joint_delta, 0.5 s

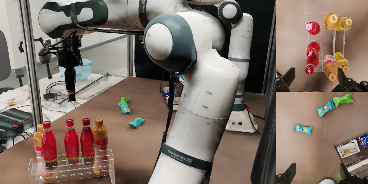R joints 9 -1 1 -93 0 84 5, 503 -430 456, -14 -1 -99, 7 -100 0, 87. L joints -6 -12 -15 -112 -2 99 -57, 461 345 417, 0 0 -100, 60 -80 0, 87. Camera -147 1107 777, 39 -85 -34, -91 -42 0

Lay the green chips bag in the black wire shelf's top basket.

R500500500500500500500498 L498501500497500504499499
